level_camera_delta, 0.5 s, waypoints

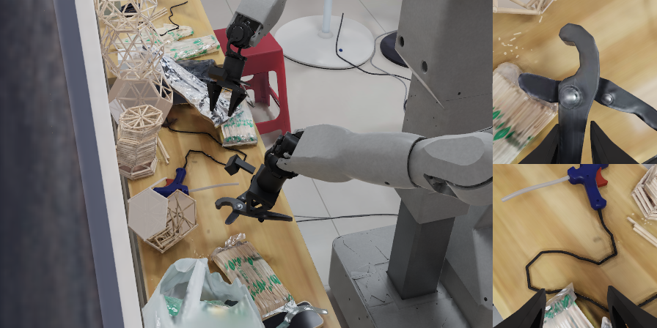R -68 1083 1558, -27 78 -57, -90 1 43, 51. L 13 1112 1199, -40 91 12, 30 1 96, 26. Base. Head 0 57. Camera 1215, 0 63 77, 100 0 0

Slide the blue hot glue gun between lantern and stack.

R519489552501513501501 L501503555500500500474 B500500500
